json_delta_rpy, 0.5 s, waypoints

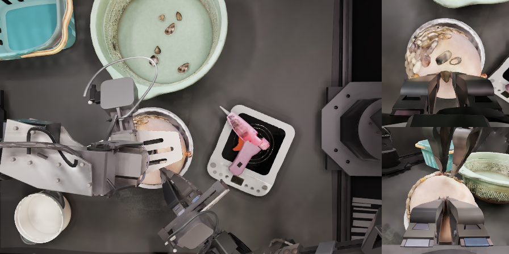R -81 -37 137, 72 66 -22, 68 -73 0, 2. L -36 -3 166, 4 8 -100, 18 -98 -7, 13. Camera 22 -132 689, -3 8 -100, 0 -100 -8

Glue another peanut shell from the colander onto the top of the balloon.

{"right": {"grip": 0.02}, "left": {"position": {"x": -0.3, "y": 1.7, "z": -17.7}, "rotation": {"roll": 0.2, "pitch": -0.1, "yaw": 0.0}, "grip": 0.11}}
